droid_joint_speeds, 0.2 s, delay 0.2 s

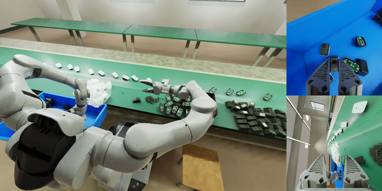R joints 3 -54 -109 -64 139 -60 37, 579 -60 158, 18 95 -25, 1 -25 -97, 86. L joints -30 58 154 -118 37 -62 -46, 177 355 -83, -40 21 -89, 47 88 0, 34. Camera -82 -273 751, 67 21 -71, 30 -95 1

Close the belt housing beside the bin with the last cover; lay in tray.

[0.00, 0.00, 0.00, 0.00, 0.00, 0.00, 0.00, 0.28, 0.04, -0.02, -0.01, 0.02, 0.02, 0.02, 0.02, 0.81]
